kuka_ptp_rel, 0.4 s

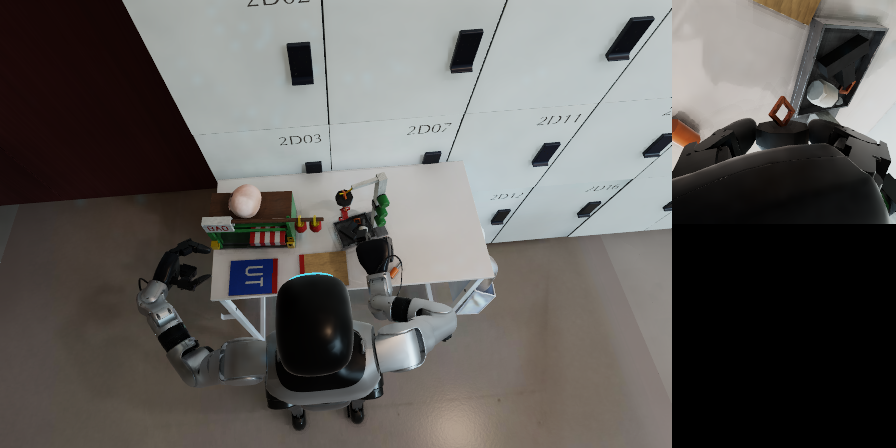R joints -26 -43 74 -7 -48 69 -26, 322 -144 60, 56 -16 -81, 78 43 45, 41, tips -16 60 128, -17 109 126, -50 44 58. L joints -4 40 32 12 -10 15 -53, 264 278 172, 11 -98 -16, 99 11 -2, 57, tips 13 50 125, 15 116 132, 46 41 54. Camera -126 -34 1085, 46 -1 -89, -7 -100 -2

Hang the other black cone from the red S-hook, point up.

R: PTP_REL {A1 -3.67, A2 2.36, A3 5.85, A4 11.48, A5 -6.53, A6 -1.29, A7 -4.99}
R: GRIP(0.0)
L: GRIP(62.9)
